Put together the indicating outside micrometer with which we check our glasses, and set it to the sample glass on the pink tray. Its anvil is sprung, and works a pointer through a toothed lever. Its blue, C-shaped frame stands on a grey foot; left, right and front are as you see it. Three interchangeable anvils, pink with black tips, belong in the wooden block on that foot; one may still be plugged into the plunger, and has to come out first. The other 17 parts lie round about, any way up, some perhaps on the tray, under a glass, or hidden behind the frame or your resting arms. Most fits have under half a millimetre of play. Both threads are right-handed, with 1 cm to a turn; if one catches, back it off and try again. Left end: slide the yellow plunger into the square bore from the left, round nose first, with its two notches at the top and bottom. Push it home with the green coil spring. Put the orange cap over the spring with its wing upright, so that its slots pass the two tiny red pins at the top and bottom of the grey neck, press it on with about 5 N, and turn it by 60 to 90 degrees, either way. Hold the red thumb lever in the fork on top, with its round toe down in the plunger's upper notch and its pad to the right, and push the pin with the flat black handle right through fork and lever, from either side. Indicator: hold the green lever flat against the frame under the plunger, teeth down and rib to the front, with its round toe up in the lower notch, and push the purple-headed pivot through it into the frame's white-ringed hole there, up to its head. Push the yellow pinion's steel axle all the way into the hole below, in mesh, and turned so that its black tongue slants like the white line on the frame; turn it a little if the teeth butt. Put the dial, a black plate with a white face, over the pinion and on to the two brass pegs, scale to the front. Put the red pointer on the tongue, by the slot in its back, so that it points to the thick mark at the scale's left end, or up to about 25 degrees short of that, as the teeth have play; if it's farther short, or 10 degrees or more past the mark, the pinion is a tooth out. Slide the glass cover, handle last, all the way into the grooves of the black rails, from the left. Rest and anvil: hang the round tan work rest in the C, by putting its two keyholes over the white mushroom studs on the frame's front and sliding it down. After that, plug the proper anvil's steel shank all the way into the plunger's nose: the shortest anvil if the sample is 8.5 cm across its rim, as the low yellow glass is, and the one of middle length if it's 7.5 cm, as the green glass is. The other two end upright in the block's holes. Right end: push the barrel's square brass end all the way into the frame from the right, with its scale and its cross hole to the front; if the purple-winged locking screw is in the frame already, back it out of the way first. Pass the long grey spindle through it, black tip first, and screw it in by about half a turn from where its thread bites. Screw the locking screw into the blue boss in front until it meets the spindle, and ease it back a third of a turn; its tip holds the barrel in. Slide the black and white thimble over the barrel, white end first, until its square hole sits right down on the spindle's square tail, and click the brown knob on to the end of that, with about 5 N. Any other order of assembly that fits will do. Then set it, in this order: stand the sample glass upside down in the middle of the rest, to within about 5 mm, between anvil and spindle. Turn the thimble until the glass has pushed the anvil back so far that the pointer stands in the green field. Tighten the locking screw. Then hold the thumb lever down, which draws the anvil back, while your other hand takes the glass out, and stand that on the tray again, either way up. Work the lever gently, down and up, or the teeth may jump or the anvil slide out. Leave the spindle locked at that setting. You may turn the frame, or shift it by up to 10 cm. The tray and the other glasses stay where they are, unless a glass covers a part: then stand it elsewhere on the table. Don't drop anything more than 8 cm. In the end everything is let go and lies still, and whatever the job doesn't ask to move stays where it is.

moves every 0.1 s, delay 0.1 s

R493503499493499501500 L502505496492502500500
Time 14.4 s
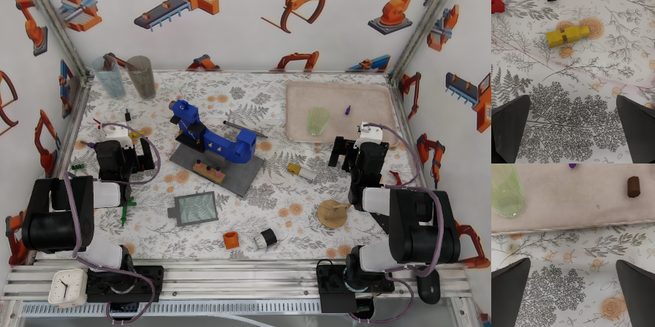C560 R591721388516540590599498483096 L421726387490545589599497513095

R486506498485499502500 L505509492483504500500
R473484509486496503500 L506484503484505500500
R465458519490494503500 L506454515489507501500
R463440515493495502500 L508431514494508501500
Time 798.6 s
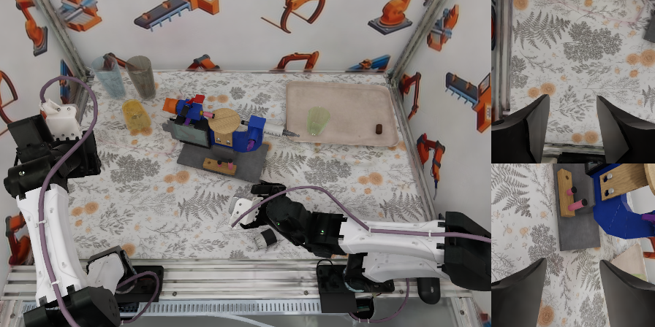C560 R514703344438543566528433569059 L411681354494571570600499510051

R504510488488488505500
R504510488488488506500
R503509487488488506500
R503509487488487506500
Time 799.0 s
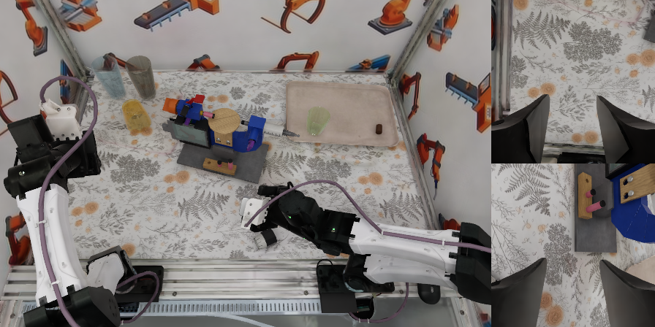C560 R516706341430546555522441578059 L411681354494571570600499510051

R502508486489487505500
R503508486489487505500
R502507485489486506500
R503506486490486506500
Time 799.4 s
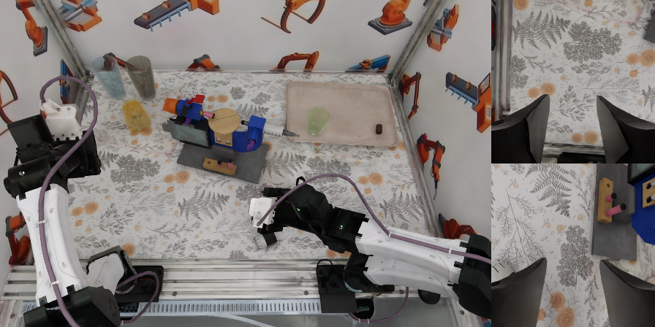C560 R517708338423548541515452586059 L411681354494571570600499510051

R502506485490486506500
R502505484491485506500
R502505485491485506500
R503505485491485506500
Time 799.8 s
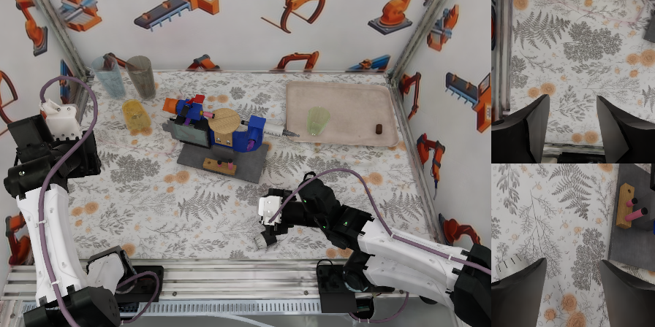C560 R518711335416548527507462592059 L411681354494571570600499510051

R503505485491485506500
R503506484491484505500
R504508484490484504500
R504509483490485504500
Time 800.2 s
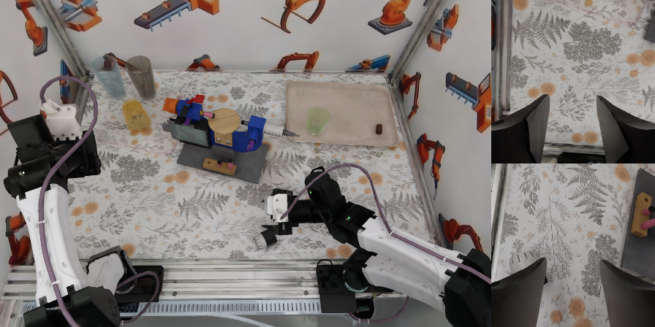C560 R519712332412545512498470595059 L411681354494571570600499510051

R505508483490485505500
R505508483490485505500
R506509484490485505500
R506508483490485505500
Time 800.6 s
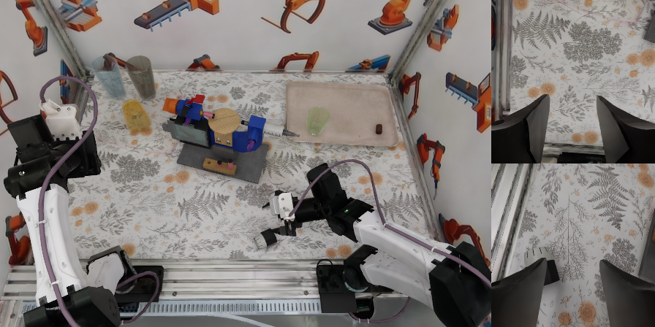C560 R521716329410543497486479597059 L411681354494571570600499510051

R505505483490485506500
R505503485490486507500
R504501488490486507500
R502496493493490506500
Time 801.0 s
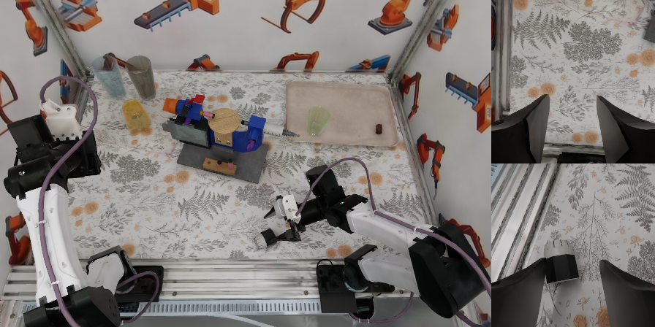C560 R523721325410540481475490596059 L411681354494571570600499510051

R501494492494491507500
R502494491494491507500
R503496492493492506500
R503497494491492505500
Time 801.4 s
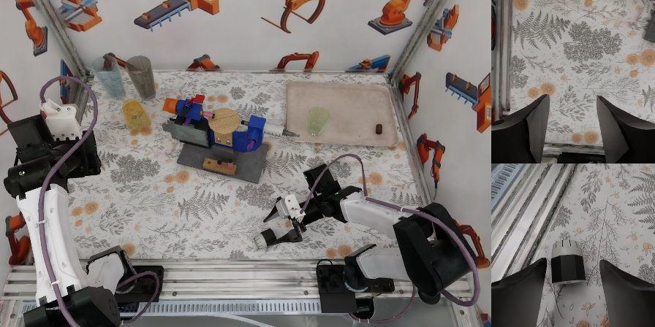C560 R523722323411536471466493594059 L411681354494571570600499510051

R503498494490492505500
R503498495490493505500
R503496495492496504500
R503492494494498504500
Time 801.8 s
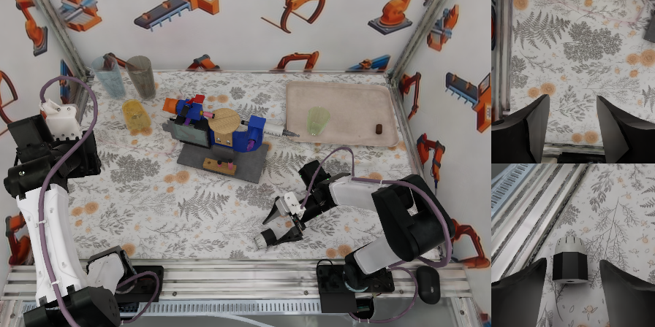C560 R524725323414533461458498591059 L411681354494571570600499510051

R502490496494500503500
R501491498494501503500
R501491499493502502500
R501492499493502502500
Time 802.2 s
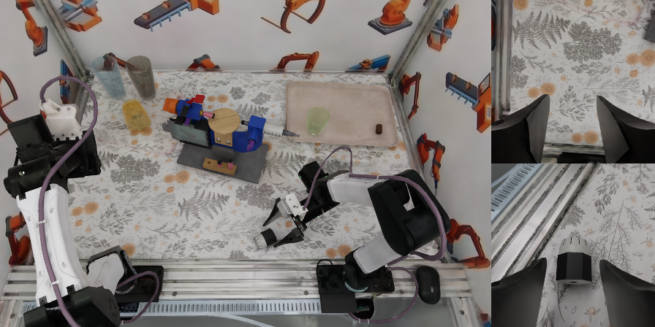C560 R524725322414531459456497590059 L411681354494571570600499510051

R501493499494502501500
R500496498496501501500
R500498498
hold
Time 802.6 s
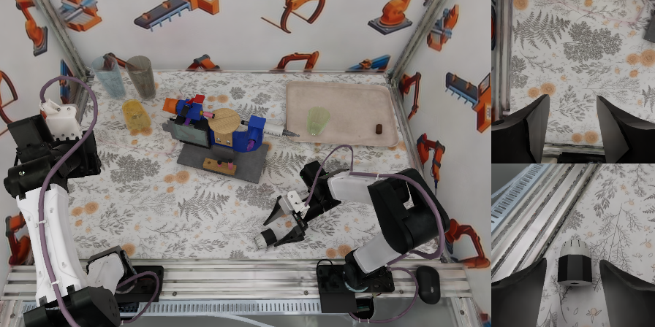C560 R524723322413528459457500590059 L411681354494571570600499510051

hold
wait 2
R500505503503500500500
R499509507506500501500
R500515508507500501500
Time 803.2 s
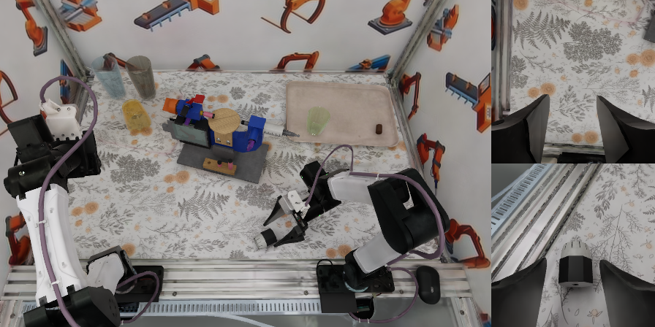C560 R524723321413527459457500590059 L411681354494571570600499510051

R500519508508500501500
R501517506507500501500
R502517502505500500500
R503517499503500499500
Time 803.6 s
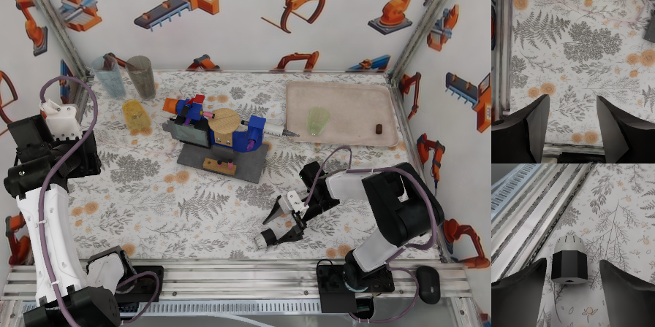C560 R524726323413527460458498591059 L411681354494571570600499510051

R503515498
R503514498502499499500
R502514499502499499500
R502516499501499498500
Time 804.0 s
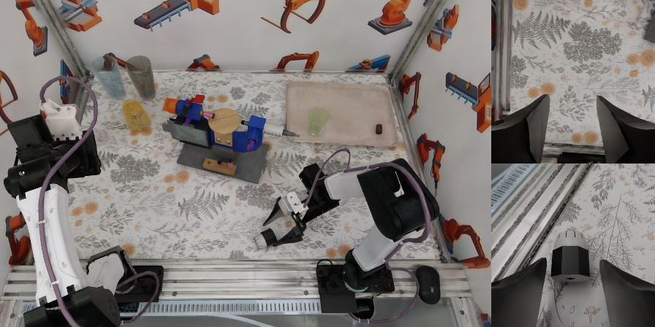C560 R524729323413527459458501591059 L411681354494571570600499510051

R502515499501500498500
R502514500501500499500
R502511500
R502509499
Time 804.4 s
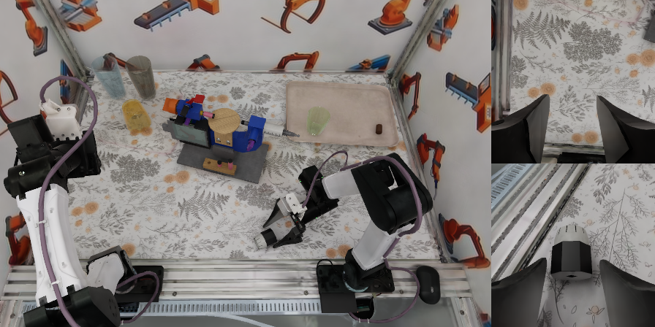C560 R524731323413527459458503591059 L411681354494571570600499510051

R501506499503499499500
R501506499504499500500
R501506499503499500500
R501506499503499500500
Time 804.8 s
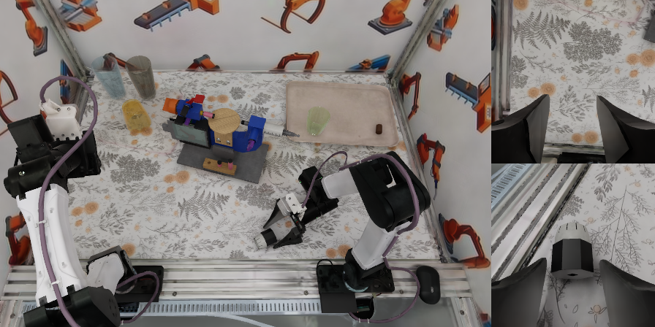C560 R525732323413527459458504591059 L411681354494571570600499510051

R501505498
R501504498
R501503498
R501502499
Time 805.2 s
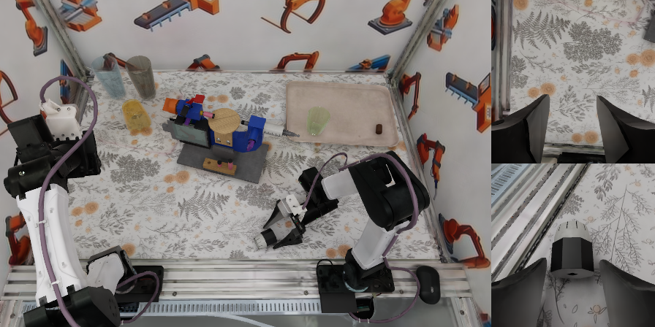C560 R525733323413527459458502591059 L411681354494571570600499510051

R501502499
R501502499
R501502499
hold
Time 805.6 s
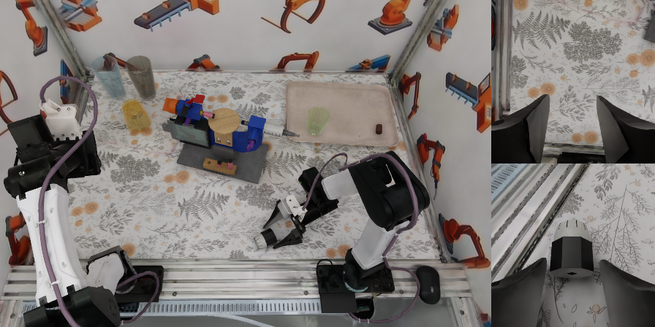C560 R525733323413528459458501591059 L411681354494571570600499510051

hold
R500500499500500499460
R500500499500500499460
R500499500500500499460
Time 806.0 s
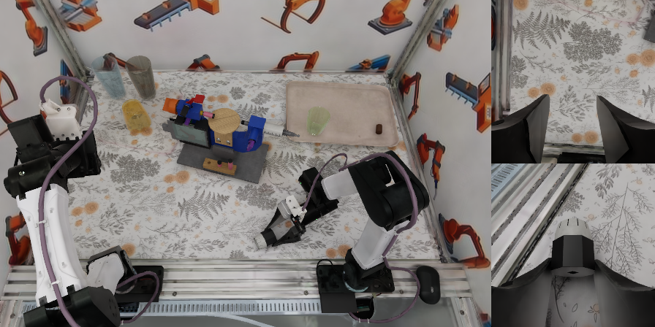C560 R525734323413528459458501591043 L411681354494571570600499510051

R500499501500500500460
R500499501500500500460
R500499500500500500460
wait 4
R502493497497500498490
R503487493494500497490
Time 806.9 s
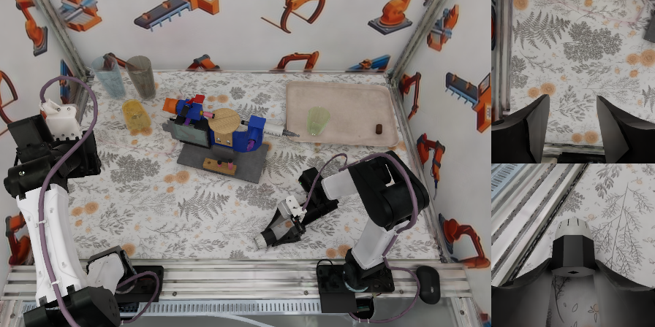C560 R525734323413528459458501591043 L411681354494571570600499510051

R504472493491504495490
R504458495489507495490
R510448499490512496490
R516445498490514497490
